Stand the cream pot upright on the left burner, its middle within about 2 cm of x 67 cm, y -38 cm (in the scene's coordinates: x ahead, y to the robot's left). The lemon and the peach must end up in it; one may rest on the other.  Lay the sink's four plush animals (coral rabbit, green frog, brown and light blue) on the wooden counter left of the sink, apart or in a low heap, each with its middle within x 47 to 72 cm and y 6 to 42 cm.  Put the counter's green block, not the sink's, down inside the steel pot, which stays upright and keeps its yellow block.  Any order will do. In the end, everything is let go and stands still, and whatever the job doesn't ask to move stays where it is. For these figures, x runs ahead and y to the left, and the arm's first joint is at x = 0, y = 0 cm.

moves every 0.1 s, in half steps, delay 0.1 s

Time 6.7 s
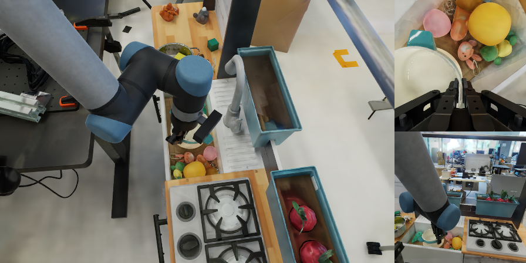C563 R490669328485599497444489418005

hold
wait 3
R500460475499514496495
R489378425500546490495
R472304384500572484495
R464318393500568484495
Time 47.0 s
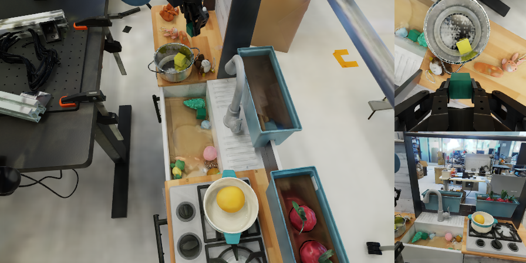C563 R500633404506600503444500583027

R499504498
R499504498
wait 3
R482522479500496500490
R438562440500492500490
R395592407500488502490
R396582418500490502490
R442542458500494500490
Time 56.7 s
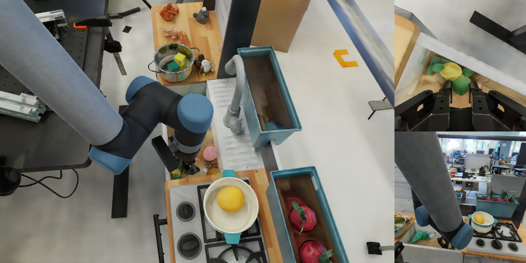C563 R491682312485599495446496584021

R500500500500502500479
R500500500500500500479
R503490505
R506480510
R509472512
R511470513
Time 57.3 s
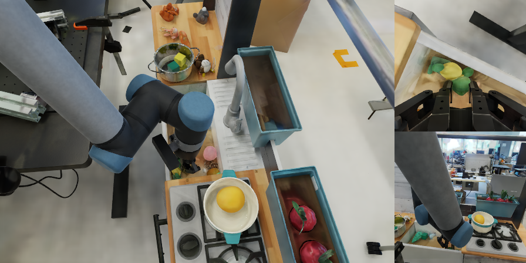C563 R491680313485599495446496584021

R513470513
R513468513
R510476509
R507484504
R504492501
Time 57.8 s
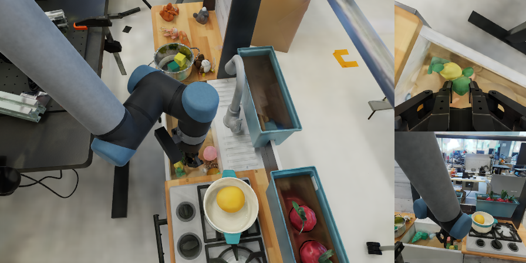C563 R493676315484599495446496584021

R504492501
R502494500
hold
hold
hold
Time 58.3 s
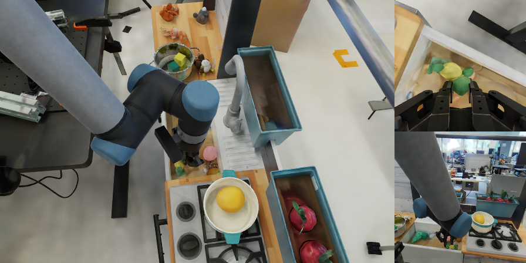C563 R493675315485599495446496584021

hold
R511480531
R533428613501500496490
R546362723502500490490
R532388678502500492490
R510372716504500493490
R482362742506500493490
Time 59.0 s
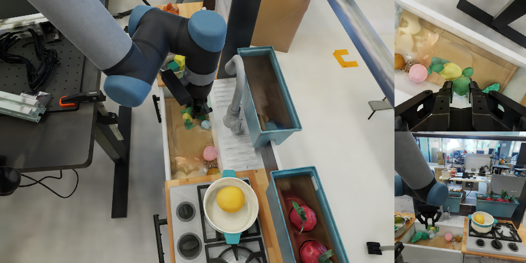C563 R499655347489599496446497584021

R480378715504500493490
R464402670503500495490
R467438613
R471448596
R493490523
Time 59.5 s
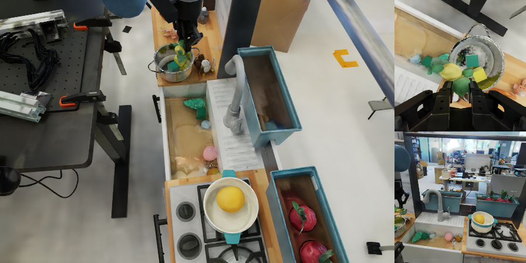C563 R493631389493600499446497584021

hold
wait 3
R522516536502500499490
R565552624503500497490
R593586713504500493490
R578588710503500495490
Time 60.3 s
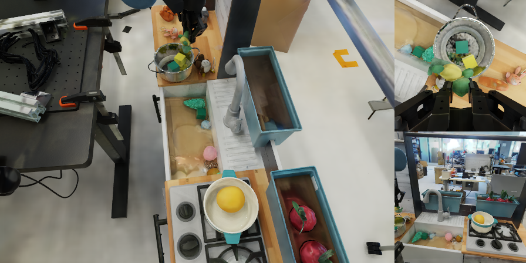C563 R502638407495600500446497584021

R535552619
R506518534
R498504501
hold
hold
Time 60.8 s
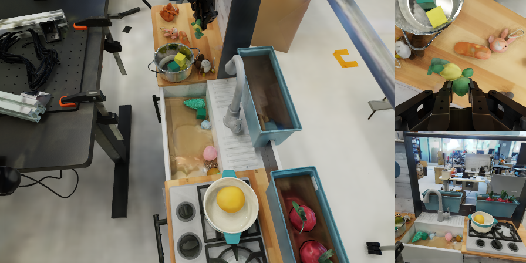C563 R507645422497600501446497584021

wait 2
R500534500
R500590500
R500614500
R500576500
R500526500
hold
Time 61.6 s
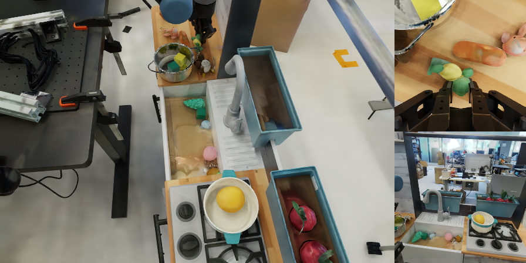C563 R506660422496600501446497584021

hold
hold
R500502500500500500526
R500504500500500500526
R500504500500500500526
R500502500500500500517
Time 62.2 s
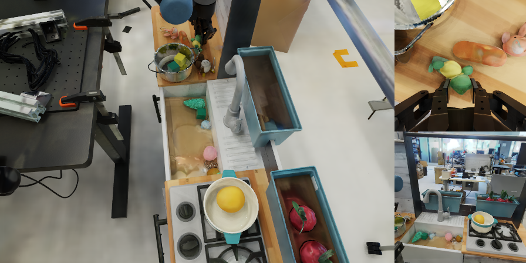C563 R506660422496600501446497584041

R500488500500500500506
R502478500
R502468500500500500512
R502466500500500498512
R502462499500500498511
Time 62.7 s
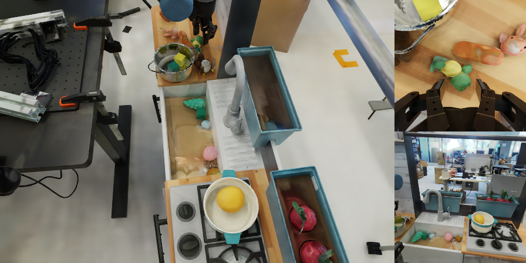C563 R506657422496600501446497584058

R502462499
R502472499
R502482500
R502492500
R500492500
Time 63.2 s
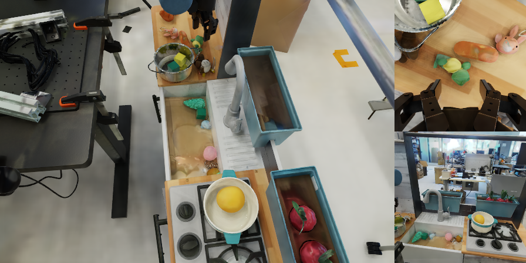C563 R507653422496600501446497584058

R502492500
R500492500
R502494500
R500496500
hold
hold
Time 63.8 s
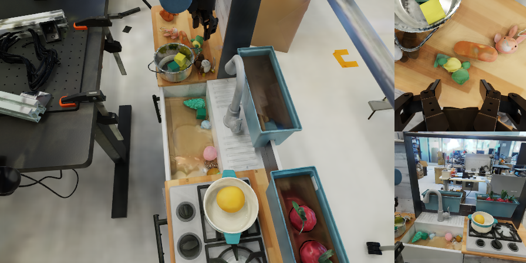C563 R507652422497600502446497584058

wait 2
R501470445500506498500
R485412330500520492500
R456364233499532485500
R459400301498526489500
R461436368500518492500
R485478451499506498500
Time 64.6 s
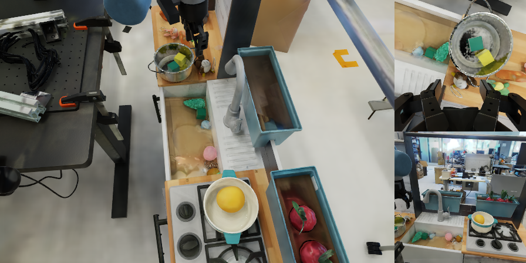C563 R501634386503600501460500592058

R486484462
hold
hold
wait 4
R514518477500504498500
R543560414501512494500
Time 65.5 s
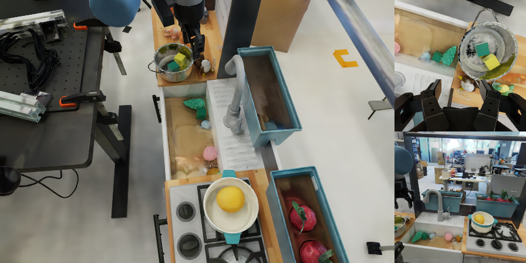C563 R499632381505600501462501592058

R572614328502524490500
R578658259501532488500
R546612330500522492500
R524616331498522489500
R507610339498520489500
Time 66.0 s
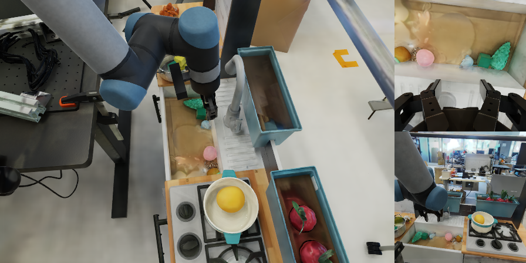C563 R512656344512599500478503597058

R503614332498522491500
R498554421499510496500
R498514481
hold
hold
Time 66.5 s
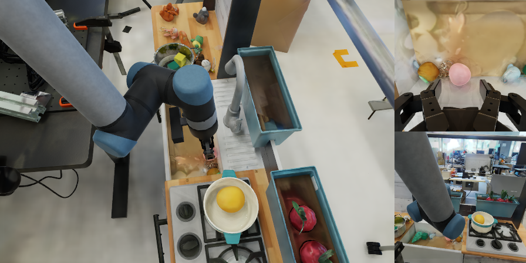C563 R512670323517599497487505599058

hold
R500514500
R502524499
R505534497
R507532497
R506534499
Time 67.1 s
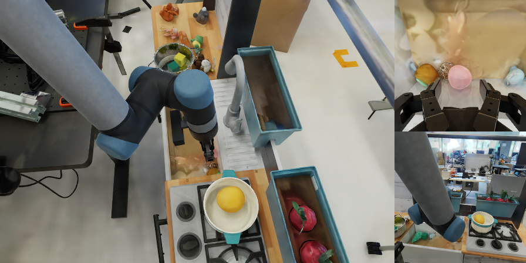C563 R513675323516599497487505599058

R506532499499500498500
R504522499
R504520499
R504522501
R504522501
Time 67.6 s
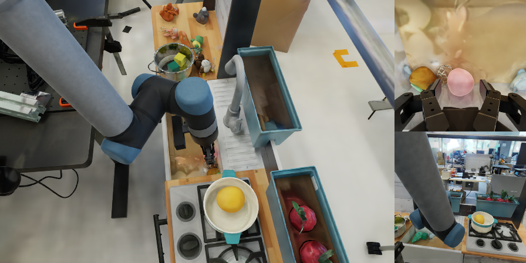C563 R514681322517598497488505599058

R504518501
R504514501
R504514501
R504512501
R503508503500500500460
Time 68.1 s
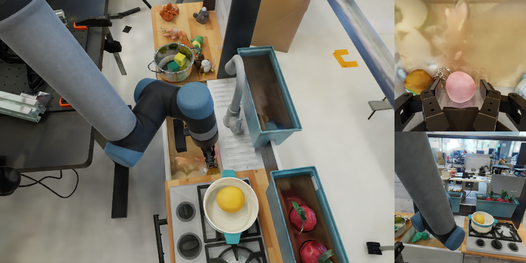C563 R514684322517598497488505599058

R501506502500500500460
R501504502500500500460
R501502502500500500460
R501502502500500500469
R500502502500500500469
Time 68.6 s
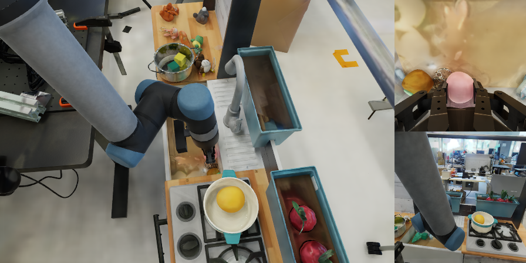C563 R514685322517598497488505599032

R500502500500500500469
hold
R496490499
R492482500
R488474499
R491470496
R491466494
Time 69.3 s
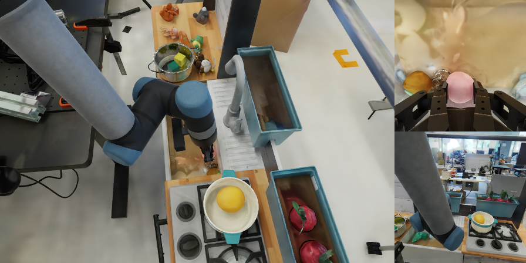C563 R512682323517599497487505599032

R493466494
R495476495
R499484496
R503490497
R503490497
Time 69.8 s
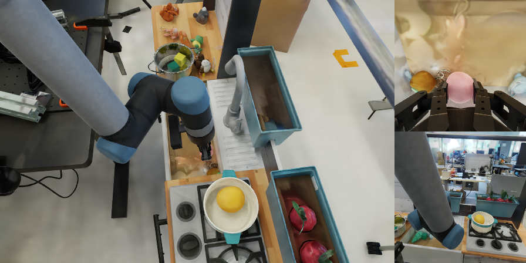C563 R511679323517599497487505599032

R503490495
R503490495
R503494497
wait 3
R501492496500496500490
R502472484500488502490
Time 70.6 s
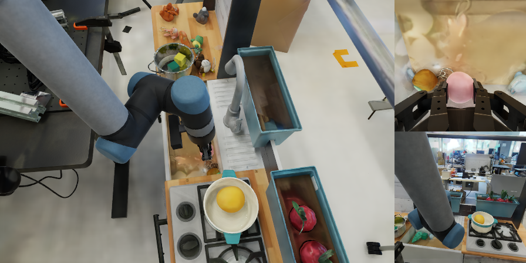C563 R511678322517598497487505599032

R503444468497478505490
R501416451496468507490
R497394442496460509490
R491378434496454509490
R487370435496450509490
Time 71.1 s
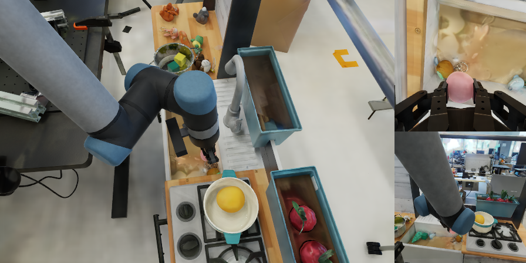C563 R511659312512599499462506592032

R479368440496450507490
R476376447498454508490
R473390457499460506490
R477414468501468506490
R484444480499480504490
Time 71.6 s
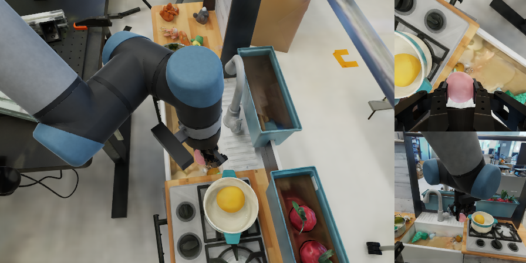C563 R505633301507600501433504574032

R492476490500492502490
R499494496
hold
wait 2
R510504486500494500490
R528512449497480503490
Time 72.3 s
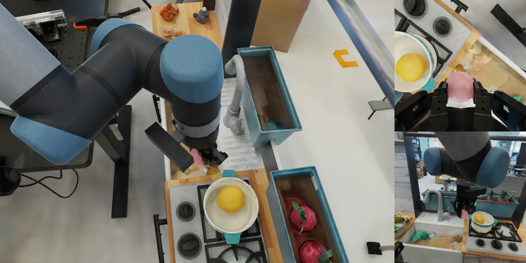C563 R505630300506600501430504571032

R554524404496464507490
R565536372496452509490
R563544365498448510490
R547544380498452510490
R528536418500466508490
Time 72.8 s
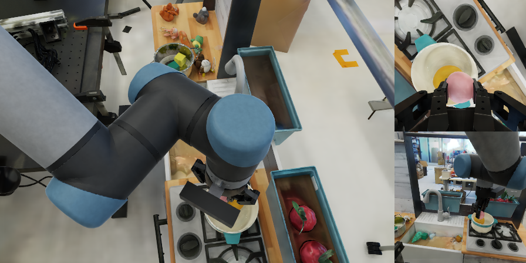C563 R518635274501600499410501543032

R511522463501484506490
R500514492
R498510501
R498512501
R497512503
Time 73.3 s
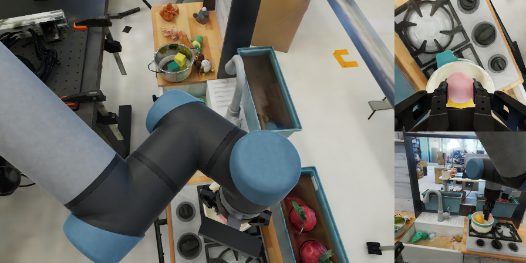C563 R519636269498600499407499537032

R497512503
R500508502
R500506500
R500502500
hold
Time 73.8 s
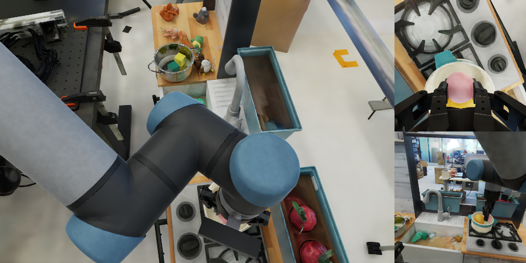C563 R519638269498600499407498537032

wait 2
R500512500
R500532500
R500540500
R500528500
R500510500
hold
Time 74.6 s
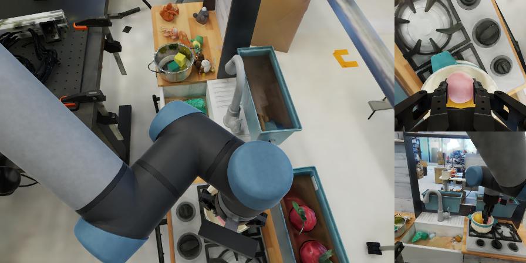C563 R519643269498600499407498537032

hold
hold
R500502500500500498518
R500504500500500498518
R500504500500500500518
R500500498500500500511
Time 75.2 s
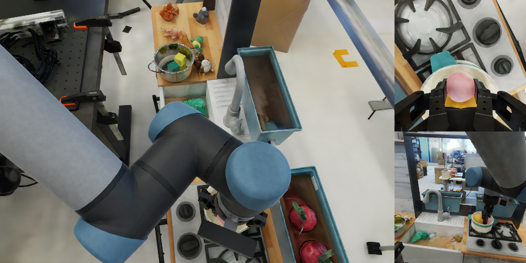C563 R519644269498600499407499537049

R500488498
R500476500
R500474500
R500468498500500500505
R502464499498500500505
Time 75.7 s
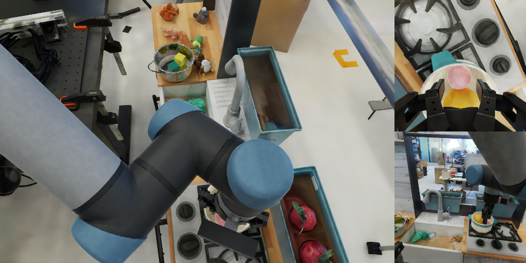C563 R519642269498600500407498537049

R502464499498500500505
R502476499
R502486499
R502486499
R502486499
